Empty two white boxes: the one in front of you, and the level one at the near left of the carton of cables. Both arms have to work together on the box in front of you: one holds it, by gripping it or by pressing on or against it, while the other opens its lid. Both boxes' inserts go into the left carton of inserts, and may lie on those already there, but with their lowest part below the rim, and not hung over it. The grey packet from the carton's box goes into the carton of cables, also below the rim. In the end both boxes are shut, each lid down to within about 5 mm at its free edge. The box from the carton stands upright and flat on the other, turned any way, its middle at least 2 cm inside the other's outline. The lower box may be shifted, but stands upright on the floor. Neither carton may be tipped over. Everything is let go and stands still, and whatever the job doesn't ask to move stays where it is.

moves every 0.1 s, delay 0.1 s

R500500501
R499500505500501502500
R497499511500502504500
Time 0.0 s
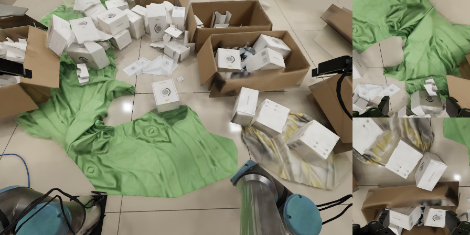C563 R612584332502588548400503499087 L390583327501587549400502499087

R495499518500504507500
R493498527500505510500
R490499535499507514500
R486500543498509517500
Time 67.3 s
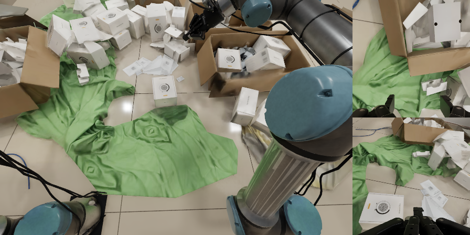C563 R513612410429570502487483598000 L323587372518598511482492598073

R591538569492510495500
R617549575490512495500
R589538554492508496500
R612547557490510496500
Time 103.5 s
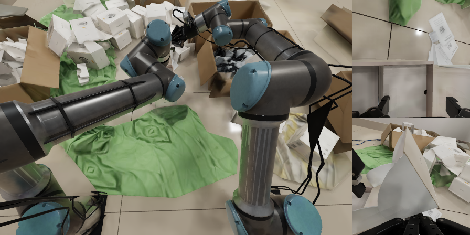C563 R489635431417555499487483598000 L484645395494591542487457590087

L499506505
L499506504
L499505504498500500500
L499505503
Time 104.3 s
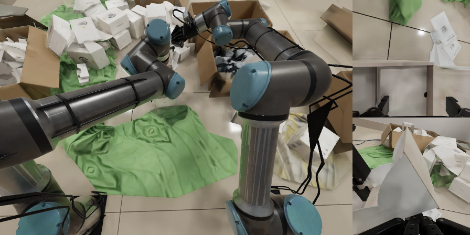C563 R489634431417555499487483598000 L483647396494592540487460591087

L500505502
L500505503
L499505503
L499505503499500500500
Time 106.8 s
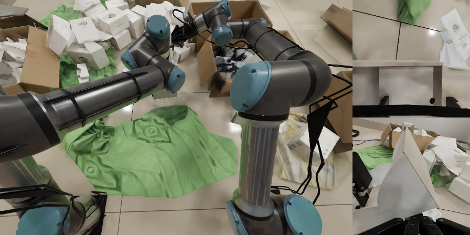C563 R489634431417555499487483598000 L484650395496595530486470594087

L501508490492500499500
L500506492493500500500
L500507492492500499500
L500507493492500499500
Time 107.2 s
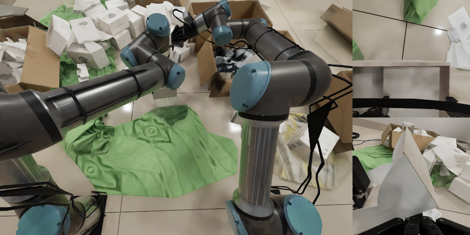C563 R489634431417555499487483598000 L484651392497597523486477596087

L500507494492500499500
L500506494493500499500
L500505494493500500500
L500504495495500500500
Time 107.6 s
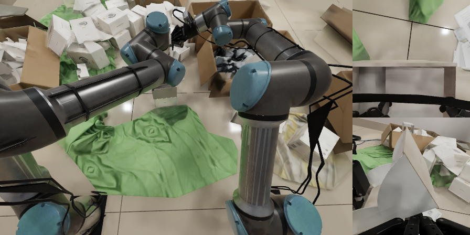C563 R489634431417555499487483598000 L484653391498599517486483597087

L500500494503500501500
L501496492510500502500
L501495493516500502500
L501495493519500503500
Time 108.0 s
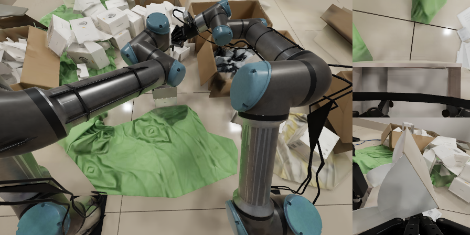C563 R489634431417555499487483598000 L484653389497598517486482597087

L500496496516500502500
L500498498513500501500
L499499500510500501500
L499500501509500501500
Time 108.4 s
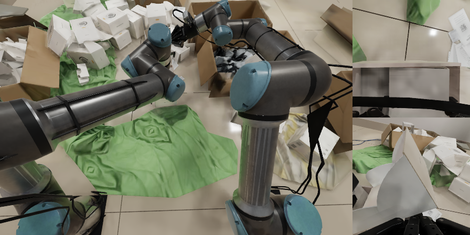C563 R489634431417555499487483598000 L484653388495595530486469594087

L499500501507500501500
L500499501505500501500
hold
hold
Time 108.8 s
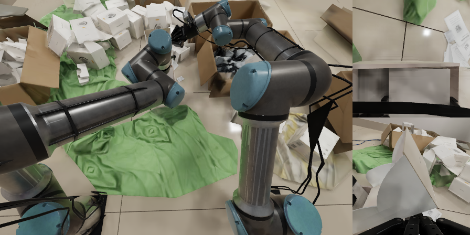C563 R489634431417555499487483598000 L484653388494593536487464592087

hold
hold
hold
hold
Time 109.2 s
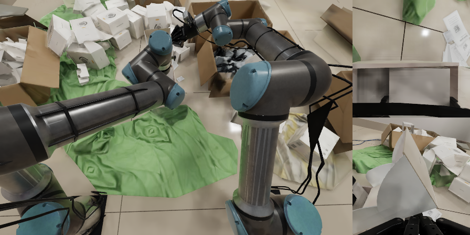C563 R489634431417555499487483598000 L484653389494593537487462592087

hold
L500500500500500500482
L499500501500500500482
L499500501500500500482
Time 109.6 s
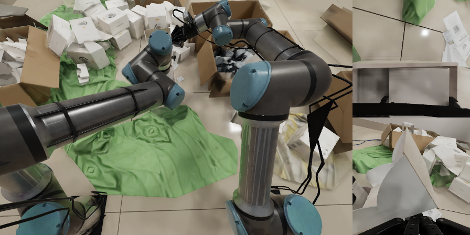C563 R489634431417555499487483598000 L484653388494593537487462592087

hold
L500501501499500500485
L500501501499500500485
L500501501499500500485
hold
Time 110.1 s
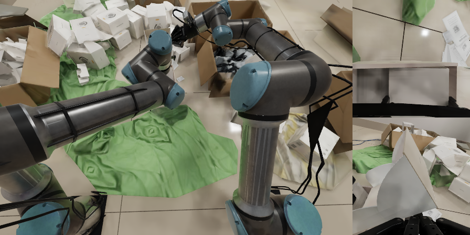C563 R489634431417555499487483598000 L484652389494593537487462592084

hold
hold
hold
hold
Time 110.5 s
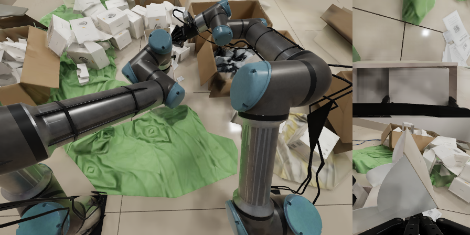C563 R489634431417555499487483598000 L484653389494593537487463592084

L500491497
L500481493
L501467491
L502455490
L502441492
L501431495
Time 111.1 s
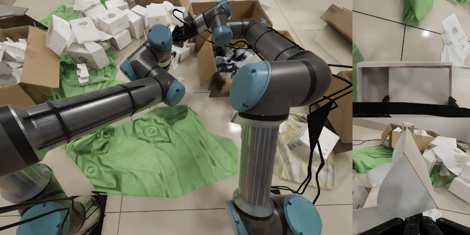C563 R489634431417555499487483598000 L484647387494593536487463592084

L494424496
L488420497501499499490
L468424497
L450429497502497499490
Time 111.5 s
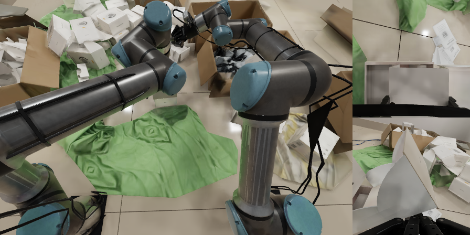C563 R489634431417555499487483598000 L483630386494593536487463592084

L436434497502497500490
L446451497501497500490
L441453497501497500490
L438453496501497500490
